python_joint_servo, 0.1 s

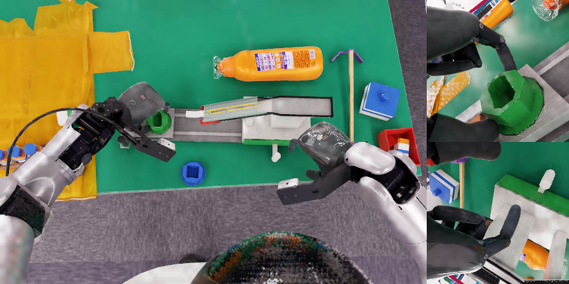R joints -14 -35 29 -116 43 50 4, 314 -193 133, -1 17 -99, 84 54 9, 53, tips 25 112 133, 35 138 156, 23 95 76, -2 102 77, -25 106 74. L joints -44 20 -60 -57 -55 -13 -19, 447 157 38, 6 -3 -100, -73 68 -6, 50, tips 49 -117 123, 49 -143 150, 20 -97 66, 0 -104 68, -17 -108 66. Camera 145 9 985, 24 0 -97, -1 -100 0
right.servo_j([-0.237, -0.607, 0.509, -2.031, 0.755, 0.868, 0.073])
right.gripper.move(0.053)
right.move_thumb(0.025, 0.112, 0.133)
right.move_index(0.035, 0.138, 0.156)
right.move_middle(0.023, 0.095, 0.076)
right.move_ring(-0.002, 0.102, 0.077)
right.move_little(-0.025, 0.106, 0.074)
left.servo_j([-0.772, 0.358, -1.048, -0.999, -0.963, -0.229, -0.330])
left.gripper.move(0.050)
left.move_thumb(0.049, -0.117, 0.123)
left.move_index(0.049, -0.143, 0.150)
left.move_middle(0.020, -0.097, 0.066)
left.move_ring(0.000, -0.104, 0.068)
left.move_little(-0.017, -0.108, 0.066)

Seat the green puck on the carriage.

right.gripper.move(0.052)
right.move_thumb(0.025, 0.111, 0.133)
right.move_index(0.035, 0.139, 0.156)
left.servo_j([-0.771, 0.363, -1.047, -1.011, -0.961, -0.236, -0.326])
left.gripper.move(0.063)
left.move_thumb(0.050, -0.112, 0.128)
